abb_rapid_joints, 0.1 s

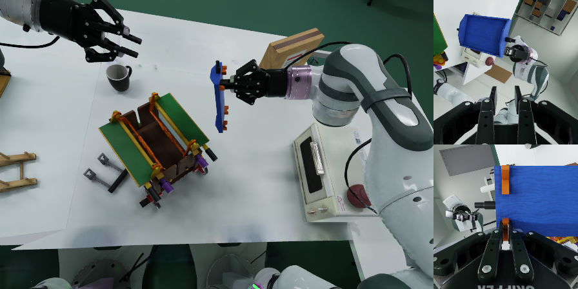R joints -40 -4 42 -112 79 102 -1, 557 -110 407, 8 96 -28, -27 -25 -93, 10. L joints -13 5 9 -92 -76 86 -18, 556 116 496, -11 -96 -26, 42 -29 86, 28. Camera 150 11 868, 43 -18 -89, -2 -98 19
T_ROB_R: MoveAbsJ [-40.1,-4.2,41.7,-111.7,79.0,101.5,-1.1], vmax, fine, tool0;
T_ROB_R: g_MoveTo 10.2;
T_ROB_L: MoveAbsJ [-13.0,5.2,9.1,-91.9,-75.5,85.6,-18.3], vmax, fine, tool0;
T_ROB_L: g_MoveTo 27.9;

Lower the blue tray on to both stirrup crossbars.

T_ROB_R: MoveAbsJ [-40.2,-6.7,40.4,-113.2,85.9,97.8,2.5], vmax, fine, tool0;
T_ROB_R: g_MoveTo 0.0;
T_ROB_L: MoveAbsJ [-14.7,6.4,7.0,-95.1,-82.0,89.8,-14.3], vmax, fine, tool0;
T_ROB_L: g_MoveTo 28.1;
